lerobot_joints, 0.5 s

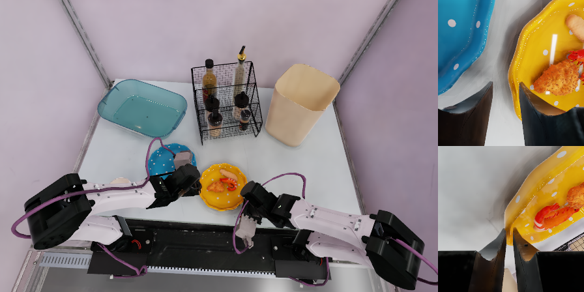R joints 57 65 23 -21 2 -105, 169 -118 30, 29 37 -88, 25 86 45, 6. L joints -54 81 30 -3 -20 -53, 206 73 32, 61 -28 -74, -3 -94 34, 28. Camera -114 -8 864, 51 0 -86, 4 -100 2
{"right_j1.pos": 56.5, "right_j2.pos": 64.7, "right_j3.pos": 23.0, "right_j4.pos": -20.9, "right_j5.pos": 2.3, "right_j6.pos": -105.4, "right_grip.pos": 7, "left_j1.pos": -53.9, "left_j2.pos": 80.5, "left_j3.pos": 30.4, "left_j4.pos": -2.5, "left_j5.pos": -19.7, "left_j6.pos": -53.0, "left_grip.pos": 33}

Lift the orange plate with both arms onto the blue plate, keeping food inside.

{"right_j1.pos": 56.8, "right_j2.pos": 64.5, "right_j3.pos": 22.9, "right_j4.pos": -20.5, "right_j5.pos": 1.5, "right_j6.pos": -106.3, "right_grip.pos": 0, "left_j1.pos": -53.6, "left_j2.pos": 80.3, "left_j3.pos": 30.1, "left_j4.pos": -1.7, "left_j5.pos": -20.0, "left_j6.pos": -52.5, "left_grip.pos": 32}
